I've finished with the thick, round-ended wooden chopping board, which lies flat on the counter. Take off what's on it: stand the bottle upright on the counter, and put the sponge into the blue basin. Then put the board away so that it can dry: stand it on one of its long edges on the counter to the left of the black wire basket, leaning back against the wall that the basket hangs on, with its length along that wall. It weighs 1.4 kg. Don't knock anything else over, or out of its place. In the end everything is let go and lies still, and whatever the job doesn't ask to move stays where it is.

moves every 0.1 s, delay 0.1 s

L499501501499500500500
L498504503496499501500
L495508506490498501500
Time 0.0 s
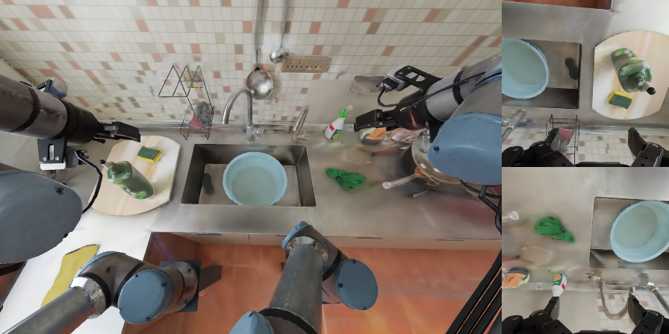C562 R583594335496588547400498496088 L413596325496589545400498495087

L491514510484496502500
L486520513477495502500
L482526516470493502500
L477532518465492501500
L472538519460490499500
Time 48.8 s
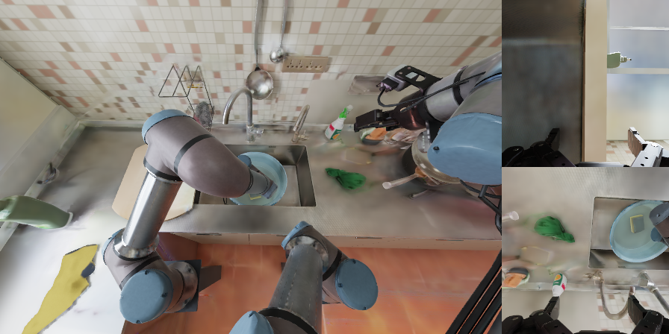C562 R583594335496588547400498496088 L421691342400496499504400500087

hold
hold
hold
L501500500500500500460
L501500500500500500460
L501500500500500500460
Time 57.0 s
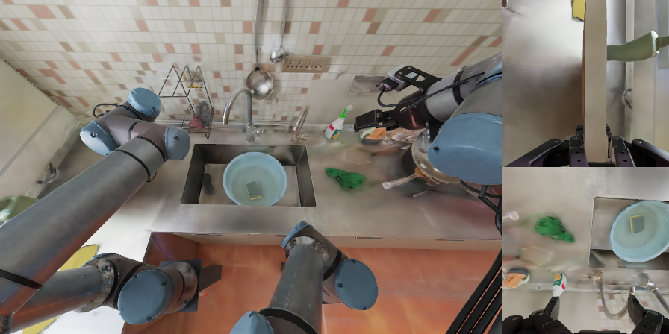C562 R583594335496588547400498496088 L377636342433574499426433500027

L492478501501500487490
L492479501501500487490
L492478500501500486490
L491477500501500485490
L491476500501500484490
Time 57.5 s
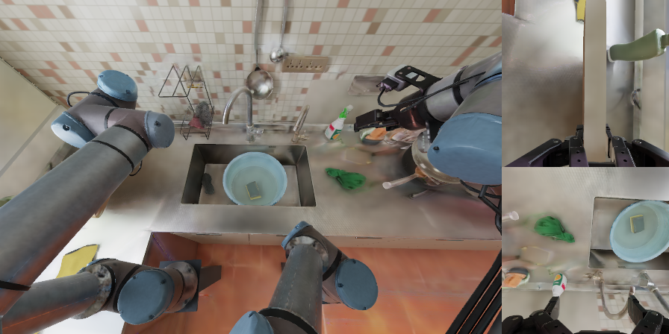C562 R583594335496588547400498496088 L375631342442582499418442500028

L493481500501500487490
L493480500501500486490
L493480500500500484490
L493481500500500484490
L492480500500500483490
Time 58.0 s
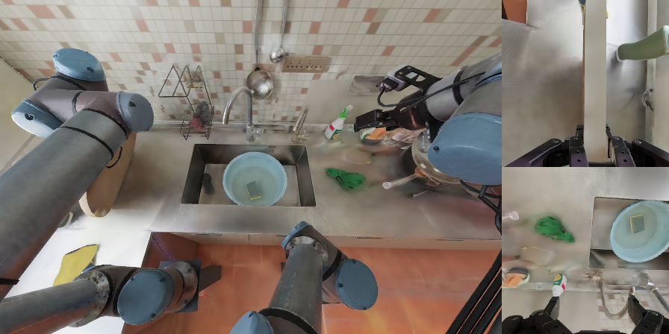C562 R583594335496588547400498496088 L372624342457590499410457500028

L492480500500500482490
L492480500501500483490
L492478500501500482490
L492477500501500482490
L492477500501500482490
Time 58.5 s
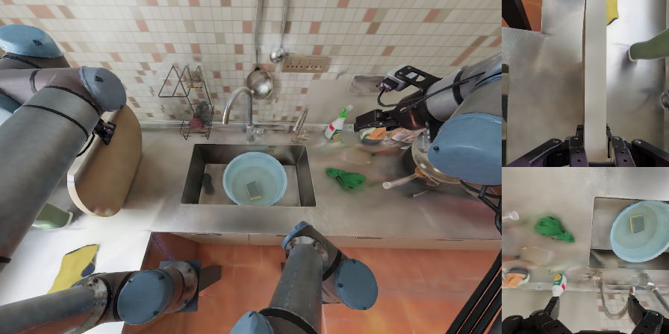C562 R583594335496588547400498496088 L370619342475597499403475500027

L494482500501500487490
L496487500501500491490
L497492500501500495490
L498495500
L499496500
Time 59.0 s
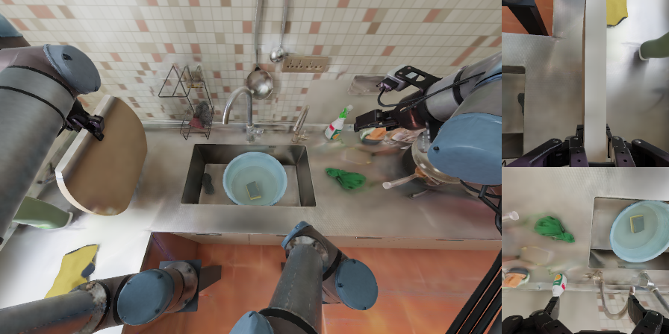C562 R583594335496588547400498496088 L369615342486599500401486500027

L499497500
L499498500
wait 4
L500499501
L499498503499503500490
L498497508499506500490
L497496514499511499490
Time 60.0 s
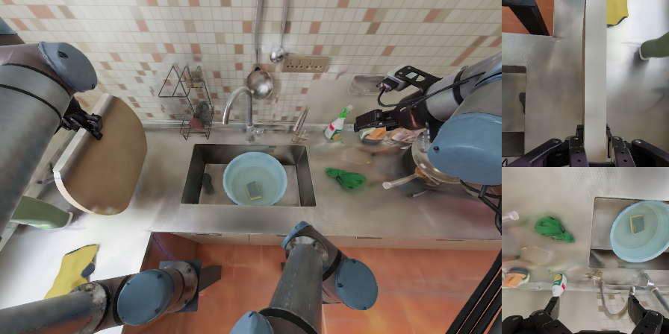C562 R583594335496588547400498496088 L369614343486599500401486500027

L496496520498515499490
L494494525498519498490
L493493531498523498490
L491493536498527497490
L490492540498531497490
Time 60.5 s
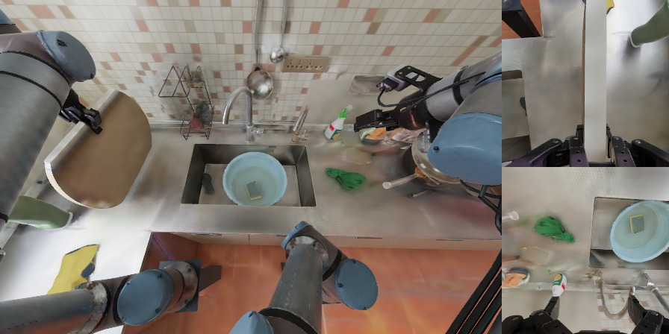C562 R583594335496588547400498496088 L367612349487599501402487516027

L488493543498534497490
L487493546498536497490
L486494548499538497490
L485495550499540497490
L484497551499541498490
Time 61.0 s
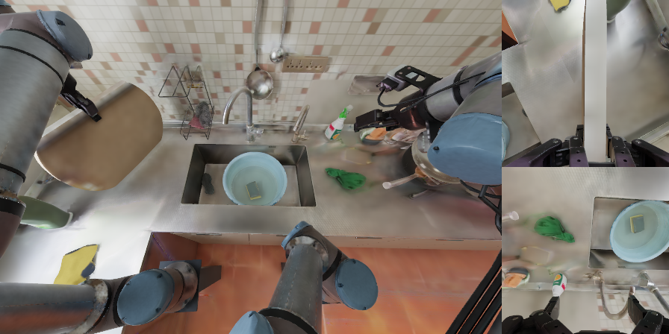C562 R583594335496588547400498496088 L363610363491600504416491553027

L483498551500542498490
L482500551500542498490
L481501550500541499490
L481503548500541499490
L481504546501539499490
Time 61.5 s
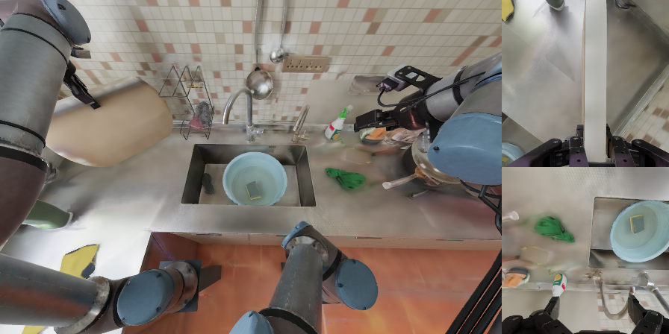C562 R583594335496588547400498496088 L358609378495600506445492583027

L482505543501538499490
L482506540501536500490
L483507536501533500490
L485507532501530500490
L487507528501526500490
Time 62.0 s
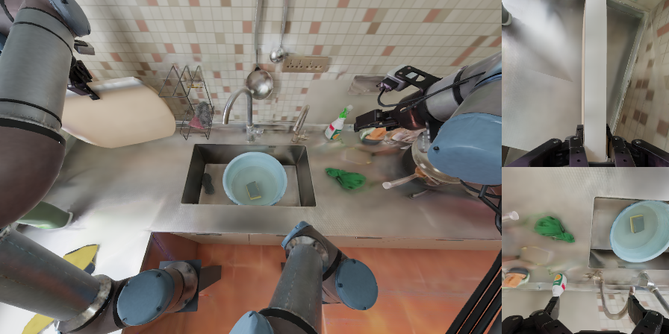C562 R583594335496588547400498496088 L352610390498600509480491598027

L489507523501522500490
L491506519501518500490
L493505513501513500490
L496504509501508500490
L498503505500505500490
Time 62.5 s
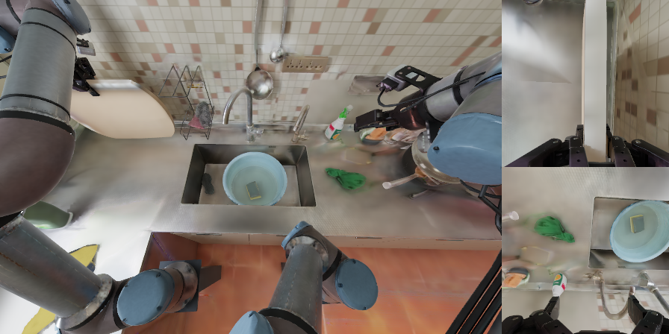C562 R583594335496588547400498496088 L349611396500599510500490599027

L499502503
L499501502
hold
hold
hold
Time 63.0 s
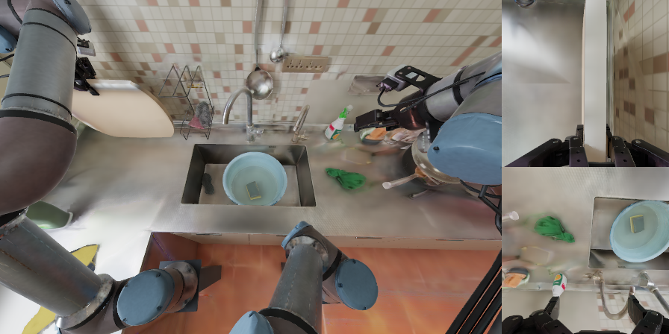C562 R583594335496588547400498496088 L349612397500599510502490599027

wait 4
L501506500
L501512500
L500516500
L501516500
L500513500
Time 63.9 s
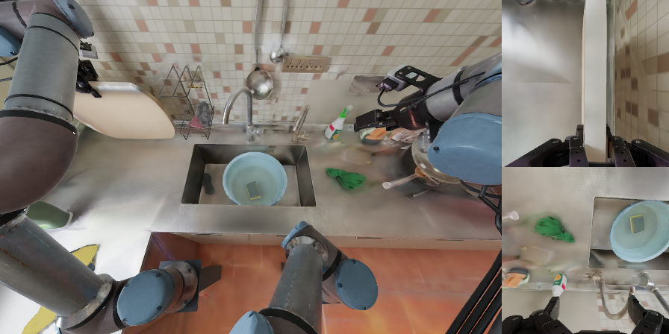C562 R583594335496588547400498496088 L349615397500600510502490600027

L501510499
L501506499501500500514
L501503499501500500514
L500501500501500500514
L500499500501500500514
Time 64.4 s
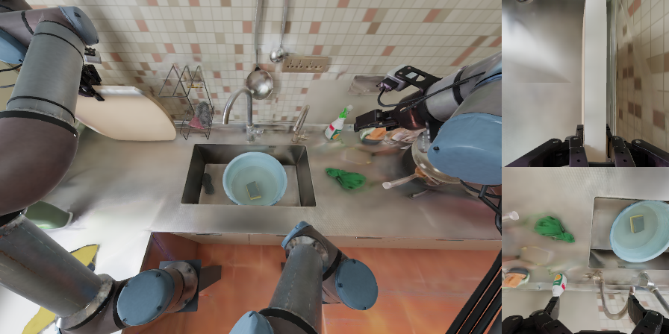C562 R583594335496588547400498496088 L349618397500599510502490599033

L500500499500500500508
L500502499
hold
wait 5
L500499507506500500508
L500499513512500500508
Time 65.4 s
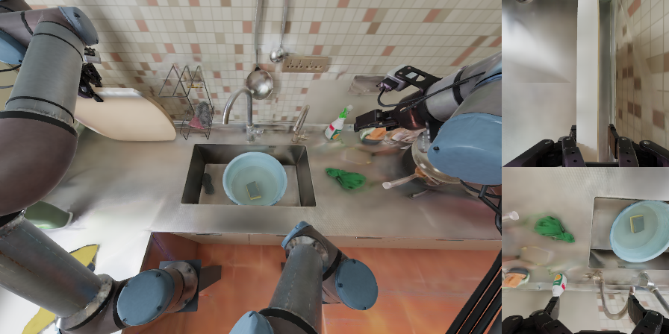C562 R583594335496588547400498496088 L349618397500599510502490599041

L500498514513500500508
L500498517513500500512
L501498519513500500505
L501498521512500499505
L501498523511500499509
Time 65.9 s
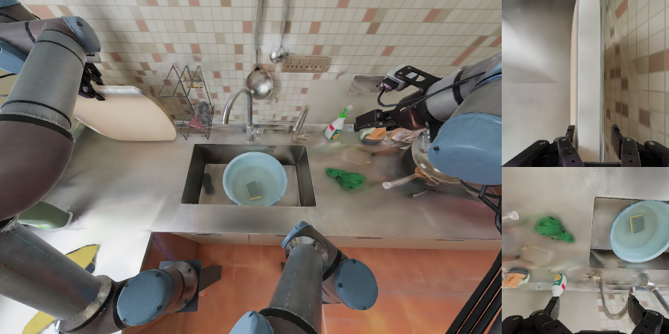C562 R583594335496588547400498496088 L349618401500598522502478598052

L500498524511500499505
L500499524510500500500
L500501524510500500508
L500503525510500500500
L501504525510500500500
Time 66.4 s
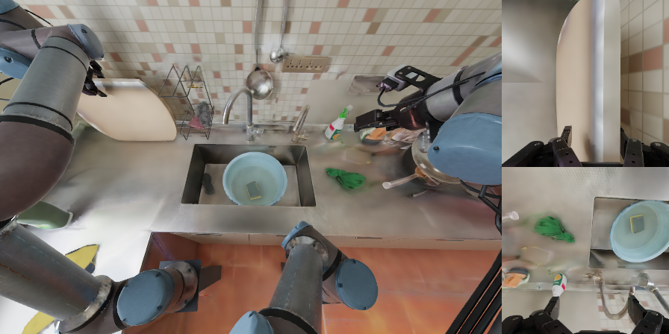C562 R583594335496588547400498496088 L349617408500594533502467594059

L501503525510500499507
L501502526509500499500
L501497521507500499500
L501493515505500500500
L501488510503500500500
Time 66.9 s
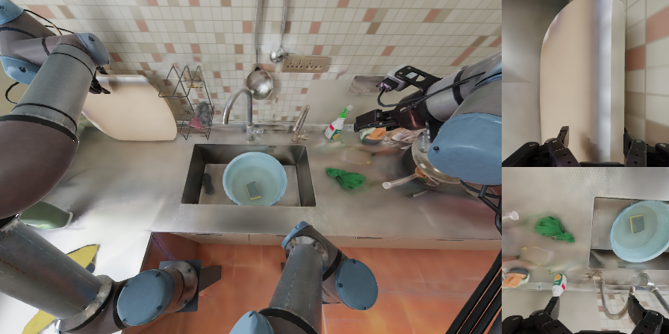C562 R583594335496588547400498496088 L349617415501591542502458591066

L501484506
L501481503502500500500
L500480499503500500500
L500483499
L500481496504500500500
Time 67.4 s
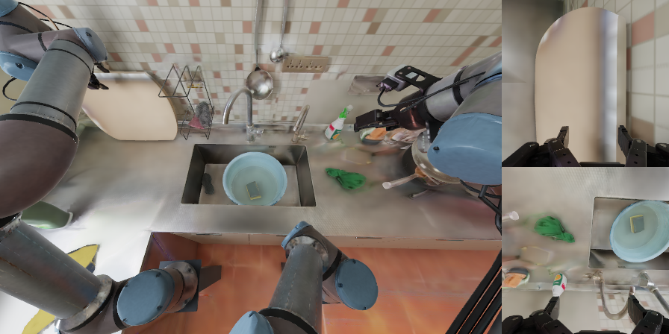C562 R583594335496588547400498496088 L349612416501590544502456590066

L500479494505500500500
L500479493506500500500
L500479491506500499500
L500478491507500499500
L500478491507500499500
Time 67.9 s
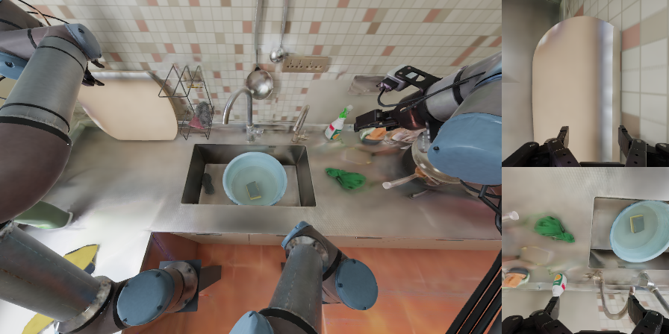C562 R583594335496588547400498496088 L349606414501587549502451587066

L500477491507500500500
L500477491507500500500
L500477491506500500500
L500483493505500500500
L500488495503500500500
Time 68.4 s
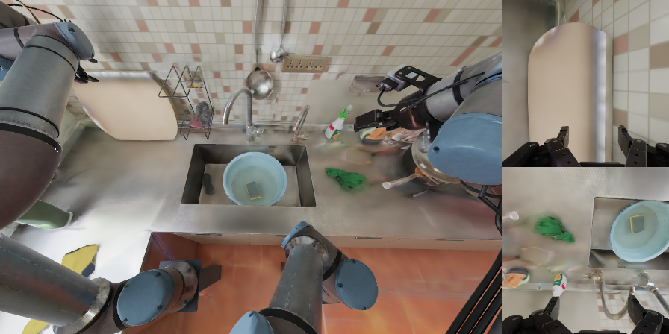C562 R583594335496588547400498496088 L349599412501584554501446584066

L500493497
L500496498
L500498499
hold
hold
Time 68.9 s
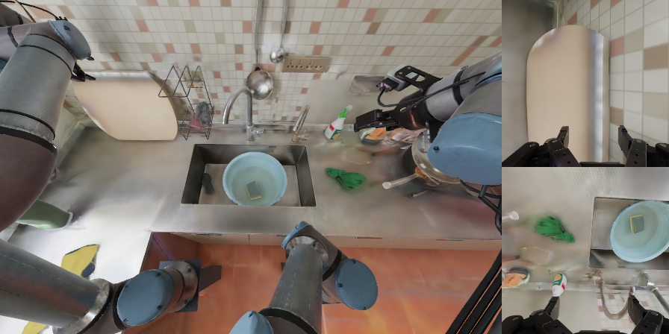C562 R583594335496588547400498496088 L349598411501583555501445583066

hold
hold
hold
hold
hold
